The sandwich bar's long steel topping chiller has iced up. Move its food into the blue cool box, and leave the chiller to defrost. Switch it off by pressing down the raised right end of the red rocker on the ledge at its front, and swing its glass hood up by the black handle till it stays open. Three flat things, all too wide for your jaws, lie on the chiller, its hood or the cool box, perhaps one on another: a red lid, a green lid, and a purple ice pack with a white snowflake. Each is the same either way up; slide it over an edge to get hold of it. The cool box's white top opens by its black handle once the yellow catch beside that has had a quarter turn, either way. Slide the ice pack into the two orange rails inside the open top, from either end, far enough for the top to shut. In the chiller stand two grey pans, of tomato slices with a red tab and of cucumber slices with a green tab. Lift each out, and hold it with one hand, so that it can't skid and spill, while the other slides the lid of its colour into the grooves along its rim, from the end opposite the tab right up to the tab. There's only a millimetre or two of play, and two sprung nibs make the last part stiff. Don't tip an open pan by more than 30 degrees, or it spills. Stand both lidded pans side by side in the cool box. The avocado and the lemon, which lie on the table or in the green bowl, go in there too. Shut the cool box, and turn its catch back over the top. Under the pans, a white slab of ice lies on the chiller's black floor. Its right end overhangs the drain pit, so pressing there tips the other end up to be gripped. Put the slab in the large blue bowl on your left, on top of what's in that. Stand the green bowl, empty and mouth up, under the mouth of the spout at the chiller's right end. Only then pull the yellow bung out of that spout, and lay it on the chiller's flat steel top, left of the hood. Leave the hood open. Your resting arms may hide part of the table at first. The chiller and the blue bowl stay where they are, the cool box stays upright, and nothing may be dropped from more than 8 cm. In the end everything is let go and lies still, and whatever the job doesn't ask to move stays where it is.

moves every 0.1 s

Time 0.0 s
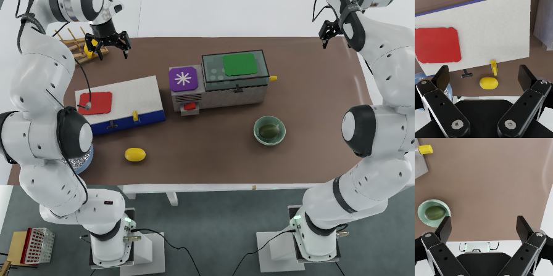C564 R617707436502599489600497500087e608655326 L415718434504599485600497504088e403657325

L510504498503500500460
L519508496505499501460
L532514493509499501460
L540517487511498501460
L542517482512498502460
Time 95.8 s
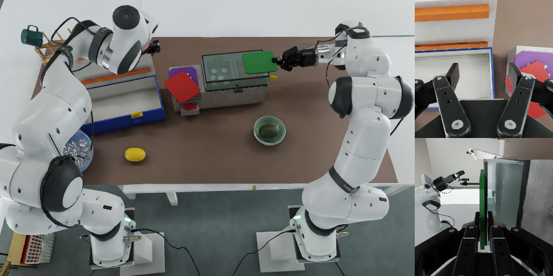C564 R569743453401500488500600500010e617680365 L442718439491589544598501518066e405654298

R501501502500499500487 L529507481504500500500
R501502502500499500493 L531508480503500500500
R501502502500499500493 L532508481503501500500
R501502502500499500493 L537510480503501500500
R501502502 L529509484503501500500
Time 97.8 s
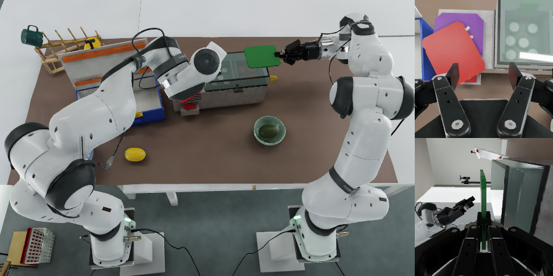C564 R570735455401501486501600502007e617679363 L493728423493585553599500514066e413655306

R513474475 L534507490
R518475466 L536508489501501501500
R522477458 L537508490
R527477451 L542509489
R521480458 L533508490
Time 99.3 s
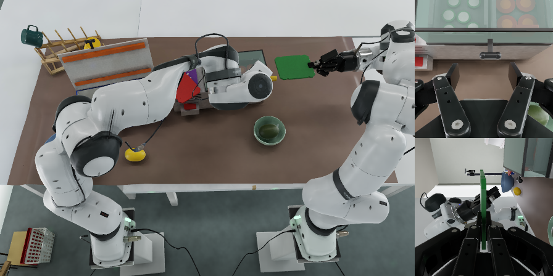C564 R596722429401500487500600499007e623665346 L530737415494582557599499511066e427662328

R509486463 L510516505
R508487465 L509516504
R506488468 L508513502
R504489470 L506511502
R502489472 L504509503
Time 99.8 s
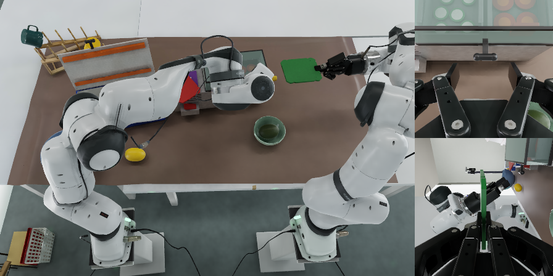C564 R601720424401500487500600499007e623664343 L532742417494582557599500512066e429664332

R501490473 L503508503
R501490473 L503508504
R502490473 L503509504
R501490474 L504508503
R500490476 L505506501
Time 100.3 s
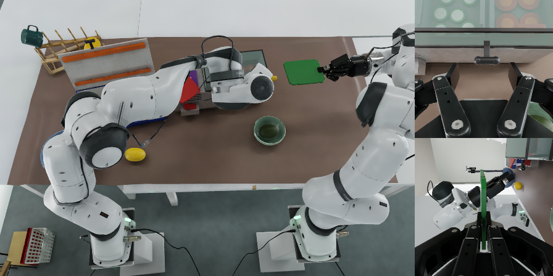C564 R603719421401500487500600499007e624663342 L532745419492582556599501512066e429665334

R498491478 L505504499
R496492479 L505502498
R496492479 L505501498
R495492479 L504501498
R496492482 L502501499
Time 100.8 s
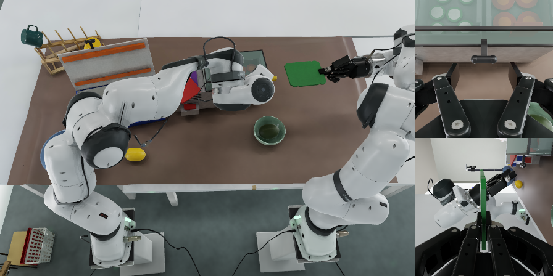C564 R603718418401500487500600500007e624662340 L533746419493582557599500512066e430666334

R496493487
R497495492
R498499498
R499502502
R500504504
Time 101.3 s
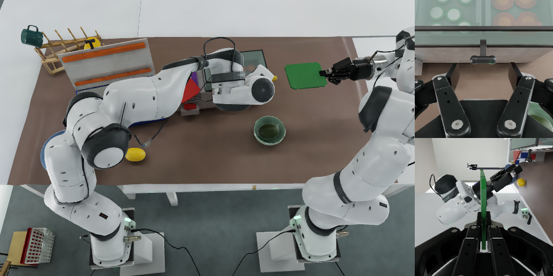C564 R602716414401500487500600500007e623660336 L533746419493582557599500512066e430666334

R501505505
R501504505
R502503504
R502502503
R502502503
R502502503
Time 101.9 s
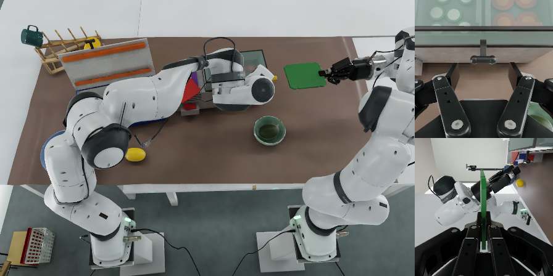C564 R602717415401500487500600500007e623660336 L533746419493582557599500512066e430666334

R502501503
R501500502
R501499502
R501498502
R501498501
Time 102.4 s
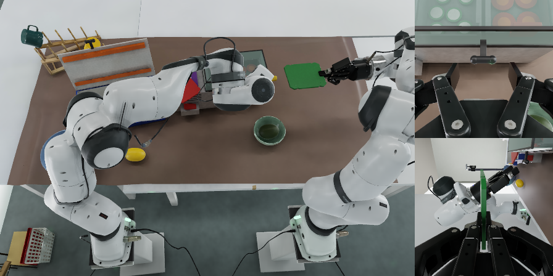C564 R602717415401500487500600500007e623660337 L533746419493582557599500512066e430666334

hold
hold
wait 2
L499508504
L498515509
L498522514
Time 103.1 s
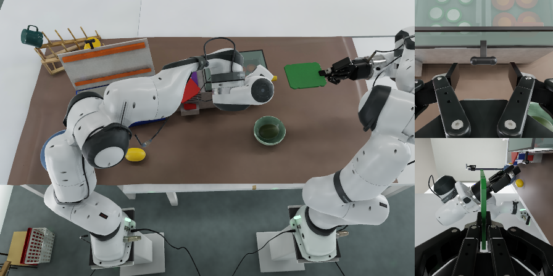C564 R602717416401500487500600500007e623660337 L533747420493581558599500511066e430666334

L498527517
L498527517
L498525516
L499516511
L500507506
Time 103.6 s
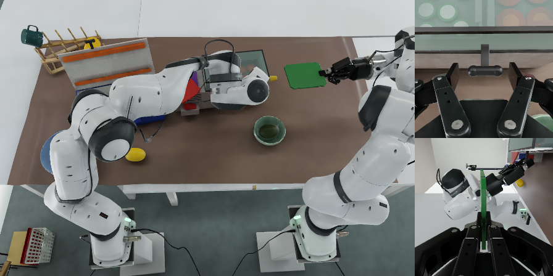C564 R602717415401500487500600500007e623660337 L532756425493582557599501511066e432669339

L501500503
L501497502
L501497502
L501497502
L501497502501499500460
L501497502500500501460
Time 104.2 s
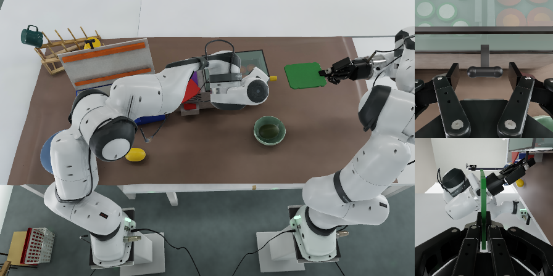C564 R602717415401500487500600500007e623660337 L532757426493582557599500511058e432669339

L501497502500500501460
L501498501500500501460
L500499501500500501460
L500499501500500501460
L500499501500500501460
